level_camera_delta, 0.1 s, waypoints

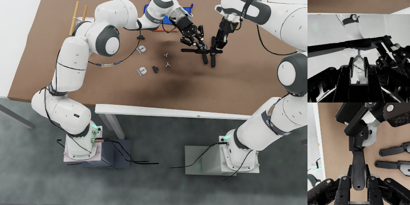R 321 957 675, -24 89 -38, 12 42 90, 24. L 241 933 684, 55 9 -83, 83 -18 53, 23. Camera 1114, 1 93 37, 100 -1 0

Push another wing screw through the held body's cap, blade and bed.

R500499500500499500476 L504495502501500498477
